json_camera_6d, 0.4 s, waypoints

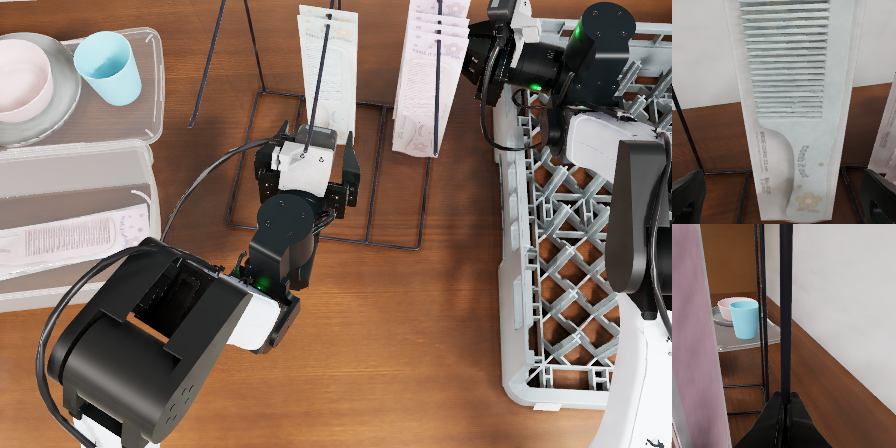R 121 -220 859, -95 -28 11, 30 -90 32, 4. L -23 -105 869, 18 -87 47, 98 18 -5, 76. Camera 892, 0 -37 -93
{"right": {"position": [0.121, -0.220, 0.859], "rotation": [-0.009, -0.338, -0.941, 0.305, -0.897, 0.319], "gripper": 0.004}, "left": {"position": [-0.023, -0.105, 0.869], "rotation": [0.041, -0.468, -0.883, 0.983, 0.178, -0.049], "gripper": 0.076}}

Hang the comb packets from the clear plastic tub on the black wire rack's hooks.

{"right": {"position": [0.121, -0.220, 0.859], "rotation": [-0.010, -0.337, -0.941, 0.304, -0.898, 0.318], "gripper": 0.000}, "left": {"position": [-0.083, -0.001, 0.772], "rotation": [0.114, -0.583, -0.805, 0.957, 0.281, -0.068], "gripper": 0.076}}
